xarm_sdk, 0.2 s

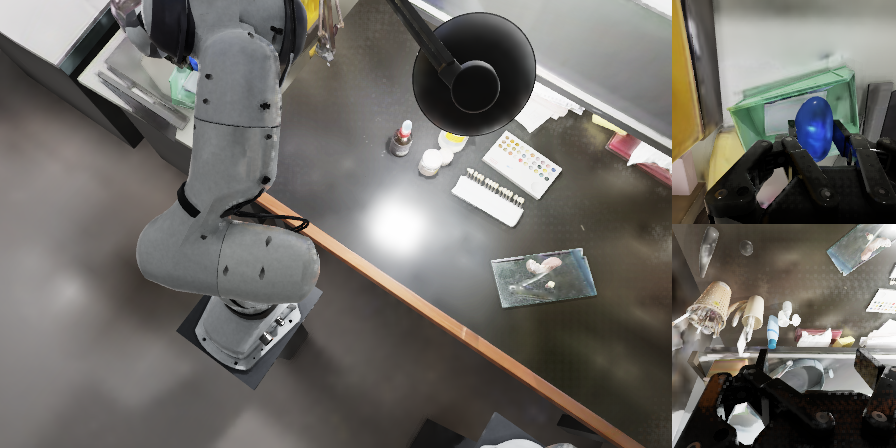R 349 -358 578, 48 -1 -88, 0 100 -1, 88. L 385 831 121, 0 0 -100, -100 -5 0, 42. Camera -41 91 1206, 24 17 -96, 57 -82 0
right.set_servo_cartesian([348.6, -358.2, 578.5, -179.2, 28.6, -179.5])
right.set_gripper_position(848)
left.set_servo_cartesian([384.6, 831.0, 121.4, -179.9, -0.1, -87.3])
left.set_gripper_position(404)

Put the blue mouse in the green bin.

left.set_servo_cartesian([385.9, 838.8, 121.5, -180.0, -0.1, -84.9])
left.set_gripper_position(10)
